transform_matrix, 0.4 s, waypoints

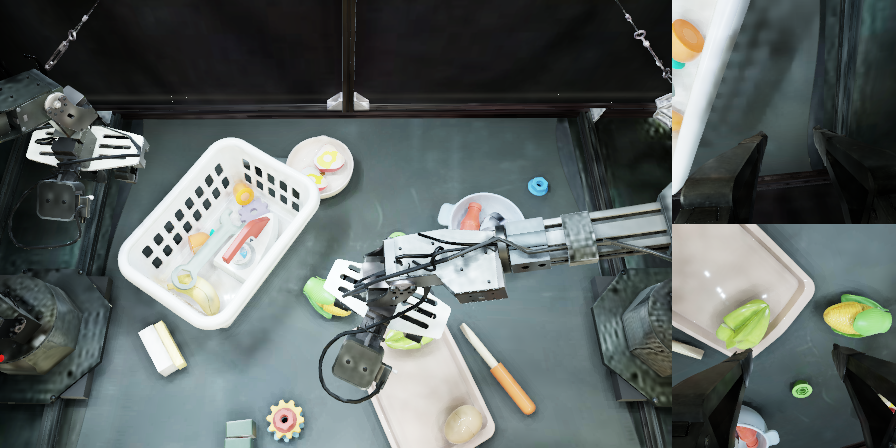R 5 -42 112, 5 4 -100, 41 91 6, 61. L 206 347 137, 6 1 -100, 6 100 1, 35. Camera -222 7 851, 44 1 -90, 1 -100 -1
right matrix: -0.911 0.410 0.047 0.005 0.412 0.910 0.043 -0.042 -0.025 0.058 -0.998 0.112; gripper: 0.061
left matrix: -0.996 0.060 0.060 0.206 0.060 0.998 0.005 0.347 -0.059 0.009 -0.998 0.137; gripper: 0.035

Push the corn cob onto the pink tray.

right matrix: -0.996 -0.050 0.068 0.025 -0.045 0.996 0.081 -0.014 -0.072 0.077 -0.994 0.121
left matrix: -0.996 0.060 0.059 0.206 0.061 0.998 0.004 0.346 -0.059 0.008 -0.998 0.137; gripper: 0.036
